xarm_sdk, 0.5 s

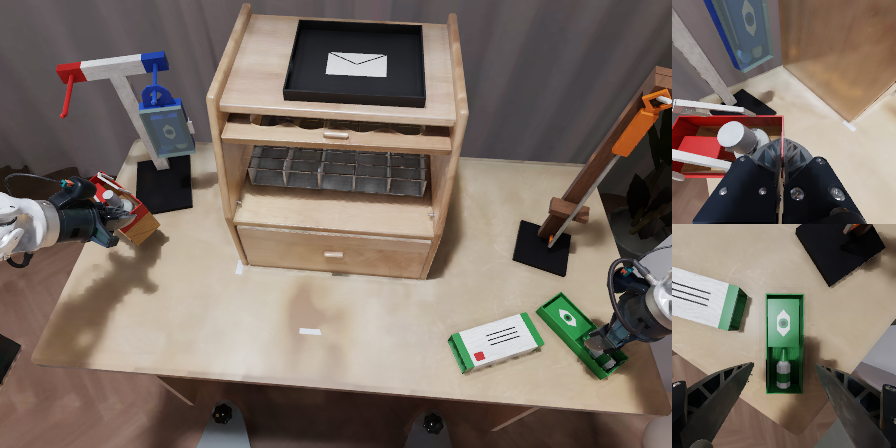R 377 -510 70, 12 9 -99, 58 -82 0, 76. L 536 387 143, 59 -38 -71, -57 -82 -4, 2. Camera 83 -40 821, 56 3 -83, 5 -100 0
right.set_servo_cartesian([376.5, -509.7, 69.6, -179.8, -8.4, 35.1])
right.set_gripper_position(738)
left.set_servo_cartesian([536.2, 386.5, 143.3, -176.7, -44.8, -37.4])
left.set_gripper_position(18)

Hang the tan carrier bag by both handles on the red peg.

right.set_servo_cartesian([376.6, -509.6, 69.9, -179.9, -8.4, 35.1])
right.set_gripper_position(740)
left.set_servo_cartesian([563.2, 369.2, 188.6, -179.2, -46.8, -16.6])
left.set_gripper_position(0)
